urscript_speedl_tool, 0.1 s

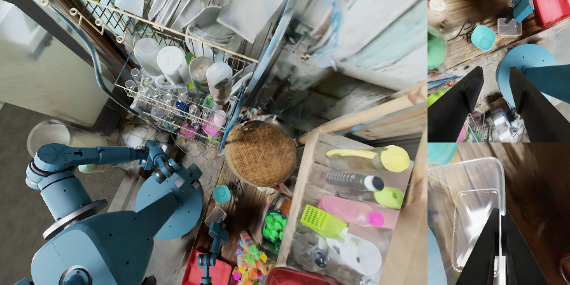R 57 1216 -430, 21 88 43, 74 14 -66, 2. L -112 890 -112, 20 90 -39, -70 -15 -70, 34. Camera 1256, 0 99 15, 100 0 0

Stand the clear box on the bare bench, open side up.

speedl(in_tool([-0.008, 0.007, 0.003, -0.01, -0.07, -0.01]), a=5) # right
rq_move(255) # right
speedl(in_tool([0.000, 0.000, 0.000, 0.00, 0.00, 0.00]), a=5) # left
rq_move(134) # left
